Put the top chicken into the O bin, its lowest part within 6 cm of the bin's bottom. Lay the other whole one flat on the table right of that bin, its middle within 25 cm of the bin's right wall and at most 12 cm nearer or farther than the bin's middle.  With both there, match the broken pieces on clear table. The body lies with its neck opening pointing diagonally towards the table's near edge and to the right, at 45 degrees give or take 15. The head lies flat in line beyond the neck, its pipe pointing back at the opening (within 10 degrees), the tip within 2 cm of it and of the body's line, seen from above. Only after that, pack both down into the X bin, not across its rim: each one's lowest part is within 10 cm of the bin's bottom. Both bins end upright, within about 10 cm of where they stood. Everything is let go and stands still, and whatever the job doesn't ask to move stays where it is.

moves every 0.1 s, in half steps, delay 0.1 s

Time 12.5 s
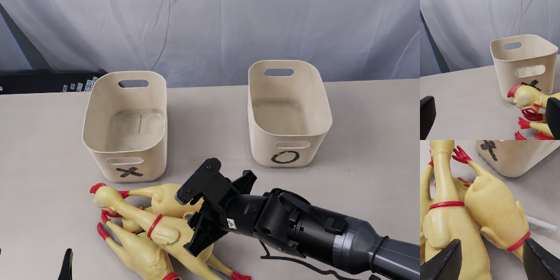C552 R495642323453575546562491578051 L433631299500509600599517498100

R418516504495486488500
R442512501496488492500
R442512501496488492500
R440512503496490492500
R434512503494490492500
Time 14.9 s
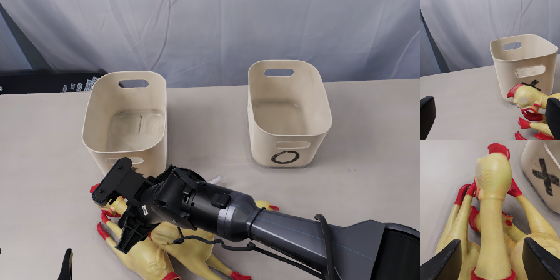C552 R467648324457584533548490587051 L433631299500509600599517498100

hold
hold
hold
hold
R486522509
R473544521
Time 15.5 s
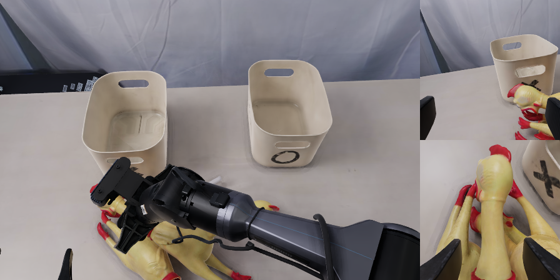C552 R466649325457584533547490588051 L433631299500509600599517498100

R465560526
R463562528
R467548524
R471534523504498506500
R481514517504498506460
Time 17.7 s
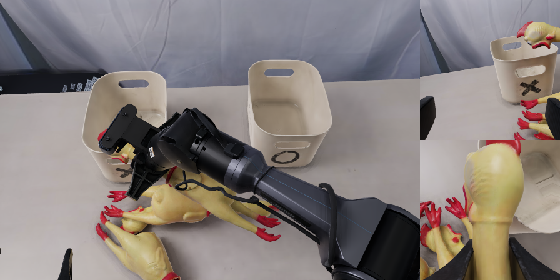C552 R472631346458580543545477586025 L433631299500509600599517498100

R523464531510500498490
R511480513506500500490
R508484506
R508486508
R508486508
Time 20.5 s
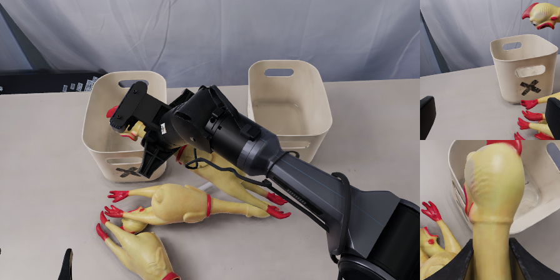C552 R476624353458577549545471584024 L433631299500509600599517498100

R537468560510502496490
R539472560510502494490
R541472564510502494490
R528484543506502494490
R530482543506502494490
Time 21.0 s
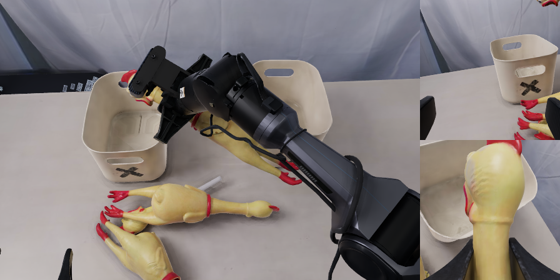C552 R484615366459572557547463580024 L433631299500509600599517498100

R532478550506500494490
R539472560510500496490
R532484544506502496490
R530488545506502498490
R530486549506500500490
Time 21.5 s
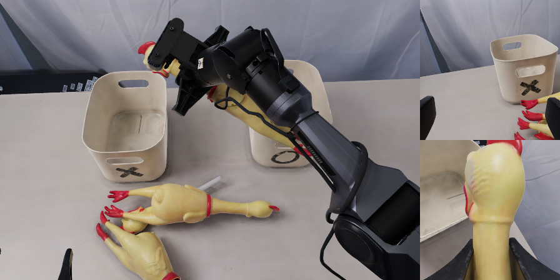C552 R491609376461567563547456576024 L433631299500509600599517498100

R537482560510500500490
R530490543
R528498547506500502490
R525504555508500504490
R531504570510502506490
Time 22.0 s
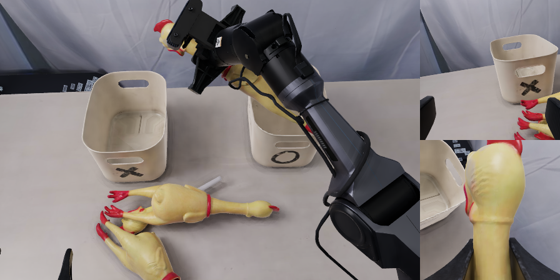C552 R498606388462562568548451572024 L433631299500509600599517498100

R522504553508502506490
R524510553508504510490
R523514557507506514490
R527520567509506516490
R535538570503512516490
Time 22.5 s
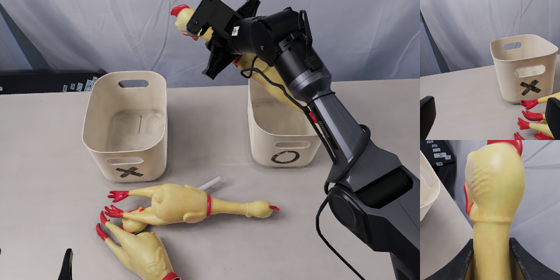C552 R505607400461555574555449566024 L433631299500509600599517498100

R537548568499516518490
R526544551497514516490
R526546545495514518490
R528548545493518520490
R520538535493514518490
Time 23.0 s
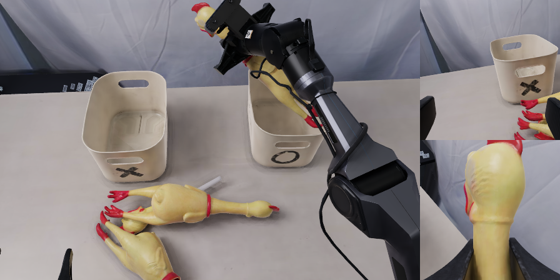C552 R513616411465552578566455560024 L433631299500509600599517498100

R524548533491516518490
R528550535491516518490
R532554538493518518490
R532560534491518516490
R523548525493514512490
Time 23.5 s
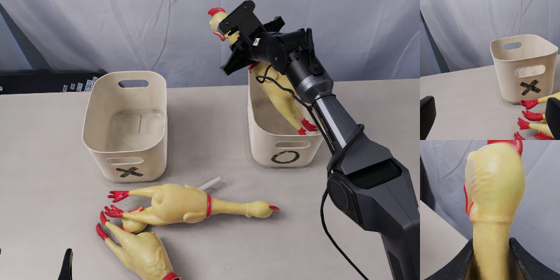C552 R519625417469554578576464555024 L433631299500509600599517498100

R515542519496510508490
R511540517496508506490
R509538514496508506490
R509536512496508504490
R508526510498506504490
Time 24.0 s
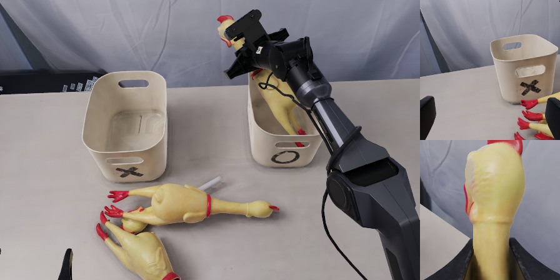C552 R523633421472555579581469550024 L433631299500509600599517498100

R506522508
R504522508
R504524508498504504490
R504524508498504504490
R504528508496504504490
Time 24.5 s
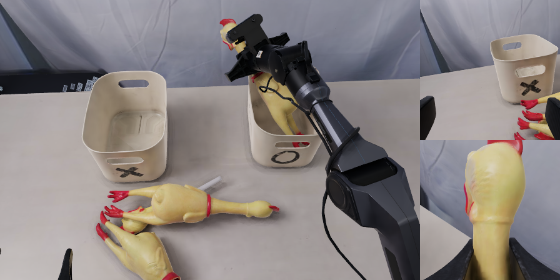C552 R524636422473555579582470549024 L433631299500509600599517498100

R504522508
R504516506498502502526
R502506504500502502526
R500502502500502502520
hold
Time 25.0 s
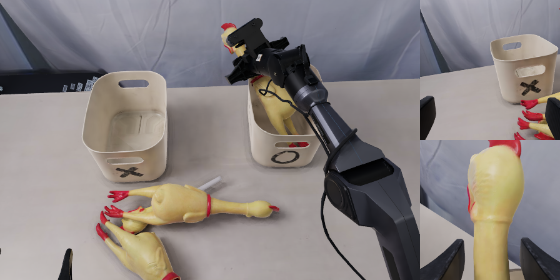C552 R524639423474556579582470548049 L433631299500509600599517498100

hold
hold
hold
hold
hold
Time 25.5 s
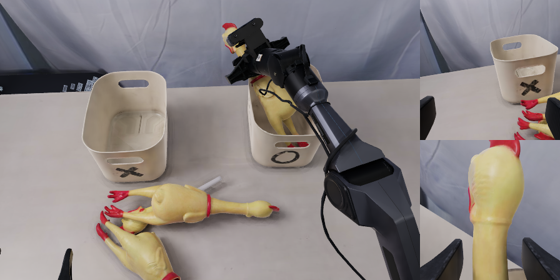C552 R524639423474556579583471548049 L433631299500509600599517498100

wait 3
R500504500
R500504500
hold
hold
R499486482498498498500
R500466466
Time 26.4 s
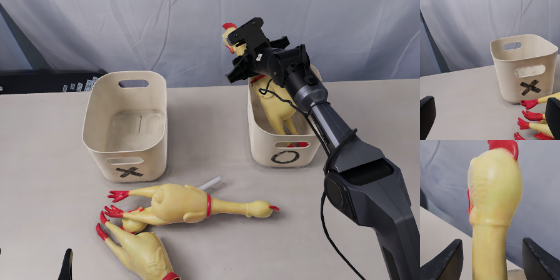C552 R524639423474556579583471548049 L433631299500509600599517498100

R495460442492492494500
R485454425490486492500
R483466433490484490500
R473490425485478487518
R468510414479474483518
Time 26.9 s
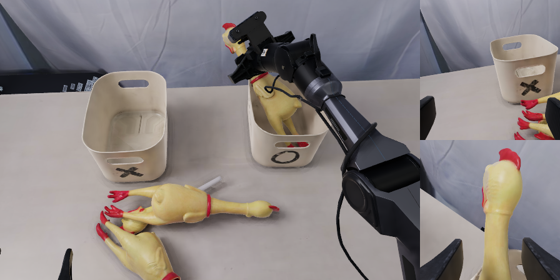C552 R524630412472560575578469554058 L433631299500509600599517498100

R470520421479476485508
R466522418479474485500
R464524414479472485500
R466524416479474485500
R466526412479474485500
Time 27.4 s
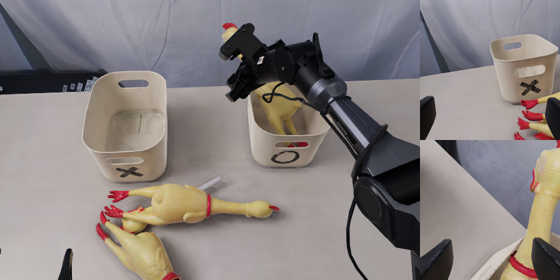C552 R518633397467571562565470570066 L433631299500509600599517498100

R466530408477474487500
R468530408477474487500
R470534407477472487500
R474536405477472485500
R478536407479472485500
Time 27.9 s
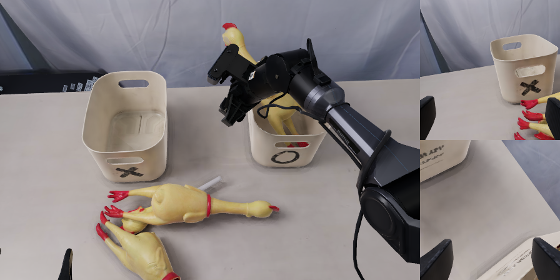C552 R513637382465581547550474583066 L433631299500509600599517498100

R480538405479472485500
R482540403477470485500
R484540405477472487500
R488542403477472487500
R493544402477472487500
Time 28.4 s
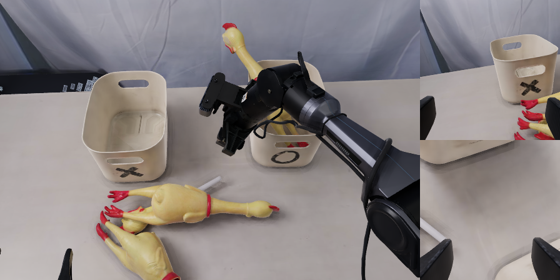C552 R510644366466589530533481593066 L433631299500509600599517498100

R494544404479472487500
R496546404477472487500
R498544408479474487500
R500538416480476489500
R499530428482480491500
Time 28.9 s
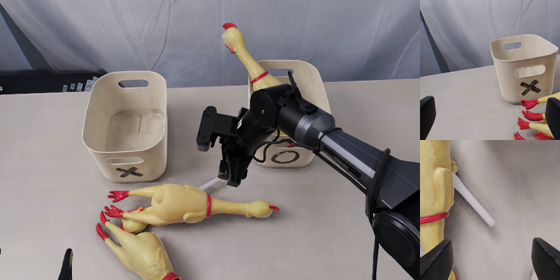C552 R510652351470594515516490598066 L433631299500509600599517498100

R501524438484482493500
R501520444486486493500
R500518450486488493500
R500516454488488495500
R502514456488490495500
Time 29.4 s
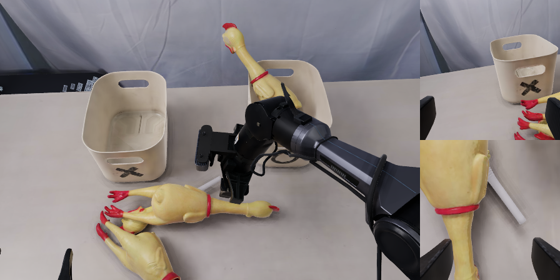C552 R509656344472596508509494599066 L433631299500509600599517498100

R504514458488490495500
R502512460488490495500
R502512460490490496500
R502510462490492498500
R501508468490494498500
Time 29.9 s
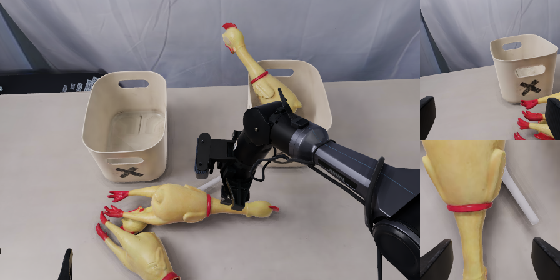C552 R509657341474596505505496600066 L433631299500509600599517498100

R501504472492494498500
R501504474492494498500
R501504476492496498500
R503504476492496498500
R503504476492496498500
R503504476492496498500
R503504476492496498500
R503504476494496498500
R501502480494496500500
R499500488
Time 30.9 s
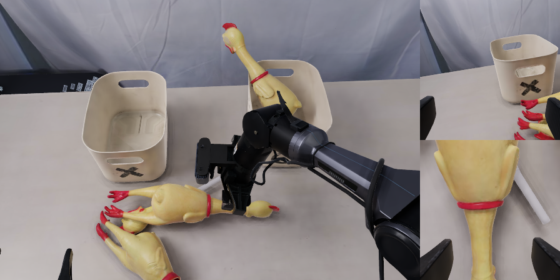C552 R510658338475597502504499600066 L433631299500509600599517498100

R500500492
R500500494
R500500494
R500500494
R500500494
R500500494
R500500494
R500500496
hold
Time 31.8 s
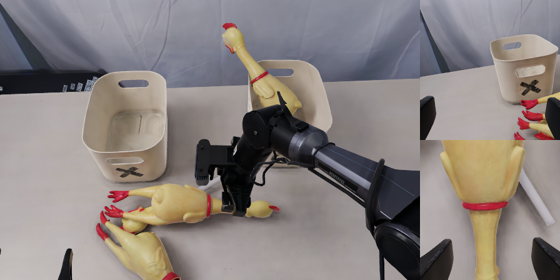C552 R509658338474597501503500600066 L433631299500509600599517498100

hold
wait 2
R494528498
R486554495
R480574497
R476584503
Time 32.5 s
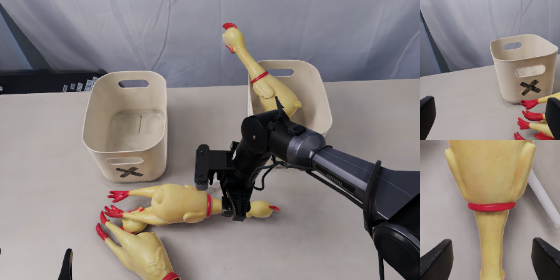C552 R509662336475597500502501600066 L433631299500509600599517498100

R480574507
R484560507
R490536508504502500460
R494520508504502500460
R496512506502502500460
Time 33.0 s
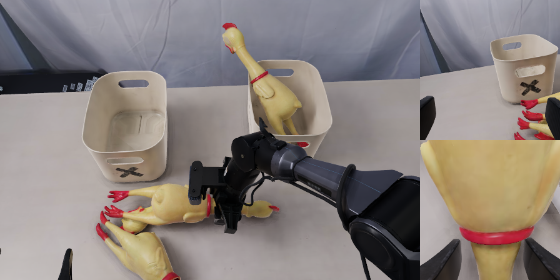C552 R506673336475597500502501600043 L433631299500509600599517498100

R498510506502502500467
R498510506502502500469
R500510506502502500470
R500510506500502500471
R500510506500502500471
R504484506
R508458506
R514434509
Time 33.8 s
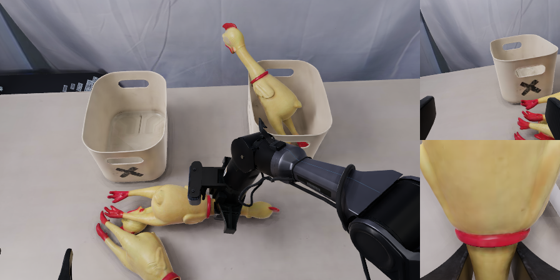C552 R506672335475597499502502600030 L433631299500509600599517498100

R518414511
R517412515506504502477
R522422511504502500479
R516450509504502498479
R510472510504502498479
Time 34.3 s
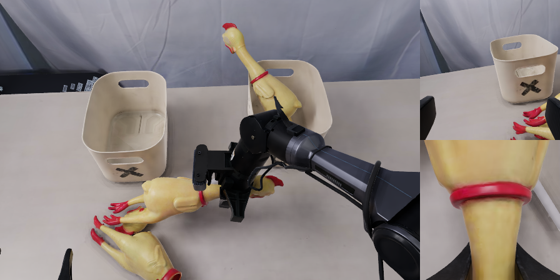C552 R509659335474597499502502600023 L433631299500509600599517498100

R505486512
R501488514
R499488514506504502490
R499488514506504502490
R499488516506502502490
R501488514
R501490514
R501490514504504502490
R501490514504504502490
R501488514506504502490
R499488514506504502490
R524460501506508508490
R549434490507512514490
R577412484509520522490
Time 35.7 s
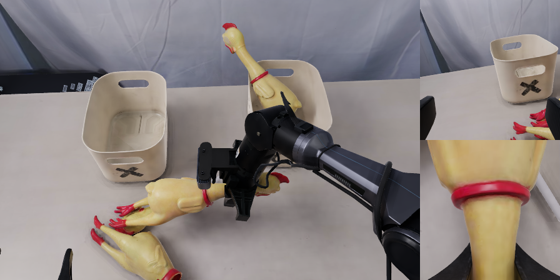C552 R512655334474597499503502600021 L433631299500509600599517498100

R591404480509524526490
R589420488509528524490
R580436496509528520490
R574450497509528516490
R550466502507520512490
